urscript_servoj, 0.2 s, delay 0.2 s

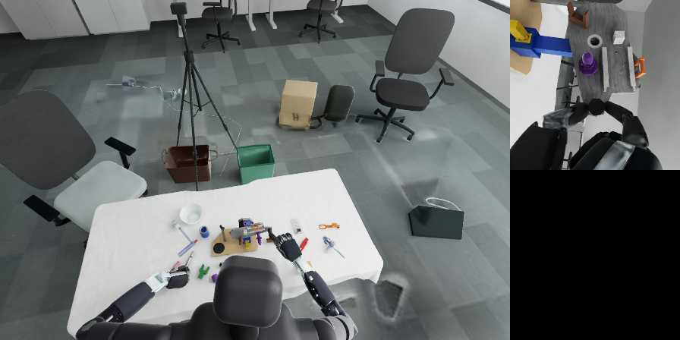R joints -21 -36 23 -97 70 -4 -35, 393 -121 170, 81 58 -3, -4 11 99, 18, tips 17 21 127, 21 70 146, 6 38 86, -11 34 83, -29 33 81. L joints -20 55 -44 -95 -138 -18 24, 304 282 14, 67 -9 -73, -31 -94 -16, 11, tips -34 17 128, -32 63 143, -11 34 84, 6 36 82, 22 39 80. Camera -67 -34 1186, 63 -3 -78, -5 -100 0
servoj([-0.3600, -0.6235, 0.3996, -1.6973, 1.2154, -0.0645, -0.6055]) # right
rq_move(210) # right
set_thumb([0.017, 0.021, 0.127]) # right
set_index([0.021, 0.070, 0.146]) # right
set_middle([0.006, 0.038, 0.086]) # right
set_ring([-0.011, 0.034, 0.083]) # right
set_little([-0.029, 0.033, 0.081]) # right
servoj([-0.3502, 0.9618, -0.7679, -1.6594, -2.4055, -0.3188, 0.4147]) # left
rq_move(225) # left
set_thumb([-0.034, 0.017, 0.128]) # left
set_index([-0.032, 0.063, 0.143]) # left
set_middle([-0.011, 0.034, 0.084]) # left
set_ring([0.006, 0.036, 0.082]) # left
set_little([0.022, 0.039, 0.080]) # left

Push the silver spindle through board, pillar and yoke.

rq_move(255) # right
set_thumb([0.017, 0.020, 0.127]) # right
set_index([0.021, 0.069, 0.146]) # right
servoj([-0.3313, 1.0455, -0.7440, -1.7688, -2.3014, -0.3113, 0.4113]) # left
rq_move(255) # left
set_index([-0.032, 0.064, 0.144]) # left
